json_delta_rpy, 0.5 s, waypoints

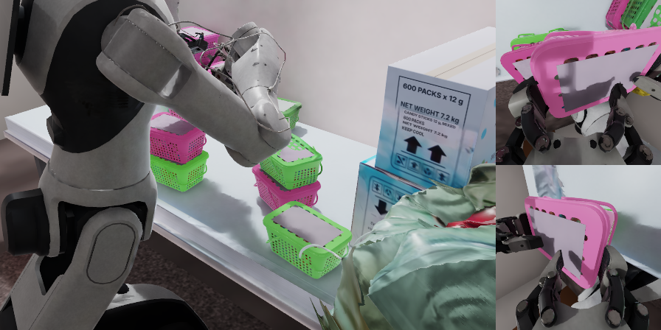R 328 194 315, -9 70 -71, 32 -65 -69, 55. L 284 315 320, 13 -32 -94, 35 -87 34, 98. Camera -234 -1027 833, 42 77 -49, 88 -48 -1

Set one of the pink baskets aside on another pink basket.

{"right": {"position": {"x": -54.0, "y": 53.8, "z": 2.1}, "rotation": {"roll": 1.4, "pitch": 0.0, "yaw": 6.2}, "grip": 0.43}, "left": {"position": {"x": -54.1, "y": 33.1, "z": -4.1}, "rotation": {"roll": -0.8, "pitch": -0.2, "yaw": 3.2}, "grip": 0.79}}
